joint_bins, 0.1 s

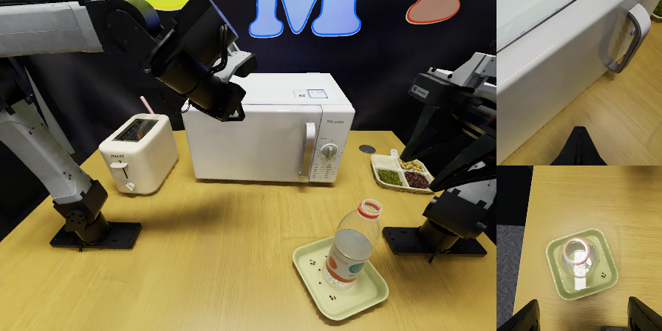R joints 130 56 79 -83 19 30, -79 -217 292, -6 58 -81, 100 8 -1, 59. L joints -84 82 84 -54 -28 -30, 117 45 275, 52 -50 -69, -69 -72 0, 0. Camera -326 6 483, 79 4 -61, 4 -100 -2

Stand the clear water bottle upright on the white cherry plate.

done
